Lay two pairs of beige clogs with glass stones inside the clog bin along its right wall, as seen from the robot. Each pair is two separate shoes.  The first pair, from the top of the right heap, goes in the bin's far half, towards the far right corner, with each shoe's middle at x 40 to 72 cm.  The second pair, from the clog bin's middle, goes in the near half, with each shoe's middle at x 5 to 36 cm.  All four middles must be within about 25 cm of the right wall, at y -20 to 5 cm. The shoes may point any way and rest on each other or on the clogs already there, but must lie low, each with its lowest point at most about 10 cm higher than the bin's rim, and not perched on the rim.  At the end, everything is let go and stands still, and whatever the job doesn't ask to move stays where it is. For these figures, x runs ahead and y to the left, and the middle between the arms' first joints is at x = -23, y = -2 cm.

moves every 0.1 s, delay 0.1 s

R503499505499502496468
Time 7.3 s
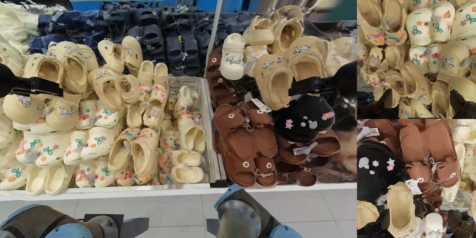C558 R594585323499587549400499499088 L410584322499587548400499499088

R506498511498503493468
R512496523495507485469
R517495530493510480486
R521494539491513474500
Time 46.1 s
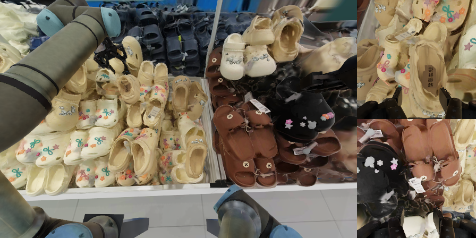C558 R595581324501588547400500501048 L434629396526596495408523467061

L512545498500499500500
L512545498
L510536498
L508528498
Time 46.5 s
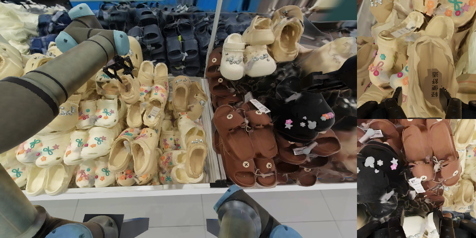C558 R595581324501588547400500501048 L438646396526596495409523466061

L506519499
L505518499
L503510500
L501505499
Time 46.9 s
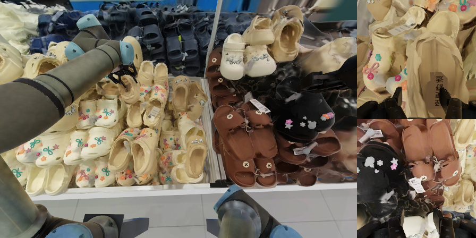C558 R595581324501588547400500501048 L440652395526596495409523466061

hold
hold
L500500500500499500460
L500500500500499500460
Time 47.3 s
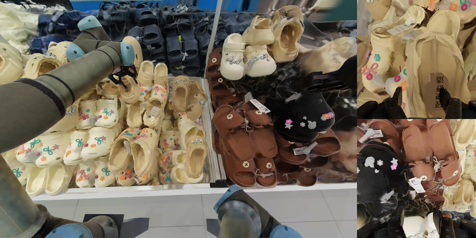C558 R595581324501588547400500501048 L440652395526596495409523466060

L500500500500499500460
L500500499500500500460
L500500499500500500467
L500500499500500500466
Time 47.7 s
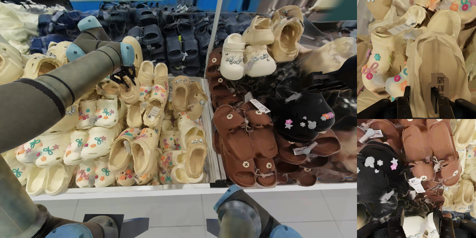C558 R595581324501588547400500501048 L440652395526596495409523465034

L500500499500500500466
hold
L504493500
L507487500
L514472499
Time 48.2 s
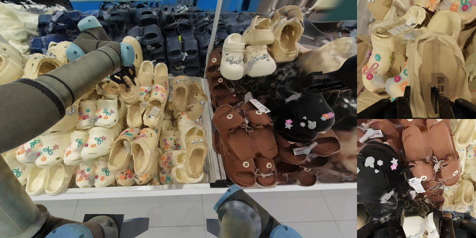C558 R595581324501588547400500501048 L441650395526596495409523465034

L517462498
L520453494
L519451489
L517452485
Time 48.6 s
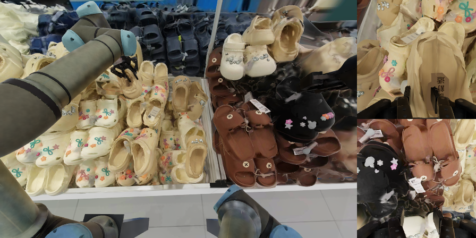C558 R595581324501588547400500501048 L447638394526596495409523465034

L515454484
L511465488
L508473491
L504487496
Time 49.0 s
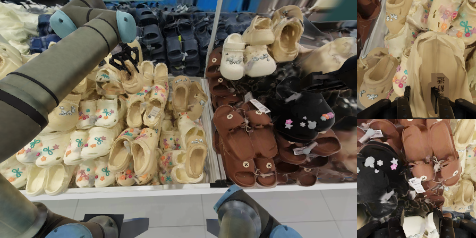C558 R595581324501588547400500501048 L452623389526596495409523465034

L502493498
hold
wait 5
L506500494501502500490
L513500488501504501490
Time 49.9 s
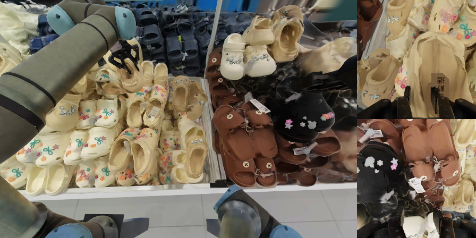C558 R595581324501588547400500501048 L453620388526596496409523466034

L527501473503507503490
L536501465504509504490
L546501454505512505490
L549501452505513506490
